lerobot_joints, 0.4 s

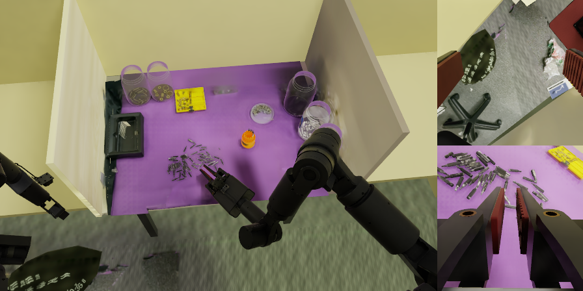R joints -149 -102 142 -106 34 72 124, 515 14 51, 77 45 -45, 62 -69 37, 11. L joints 43 63 -94 -113 -65 142 -17, 379 452 187, 2 -4 -100, -69 -72 2, 86. Camera -13 23 1155, 49 -5 -87, -10 -100 0
{"right_j1.pos": -149.0, "right_j2.pos": -101.9, "right_j3.pos": 142.0, "right_j4.pos": -105.5, "right_j5.pos": 34.5, "right_j6.pos": 71.8, "right_j7.pos": 124.3, "right_grip.pos": 13, "left_j1.pos": 43.2, "left_j2.pos": 62.9, "left_j3.pos": -93.7, "left_j4.pos": -112.5, "left_j5.pos": -65.0, "left_j6.pos": 142.0, "left_j7.pos": -17.4, "left_grip.pos": 100}

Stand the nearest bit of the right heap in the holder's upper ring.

{"right_j1.pos": -154.0, "right_j2.pos": -102.7, "right_j3.pos": 148.5, "right_j4.pos": -106.7, "right_j5.pos": 38.9, "right_j6.pos": 87.1, "right_j7.pos": 140.5, "right_grip.pos": 15, "left_j1.pos": 43.2, "left_j2.pos": 62.9, "left_j3.pos": -93.7, "left_j4.pos": -112.5, "left_j5.pos": -65.0, "left_j6.pos": 142.0, "left_j7.pos": -17.4, "left_grip.pos": 100}
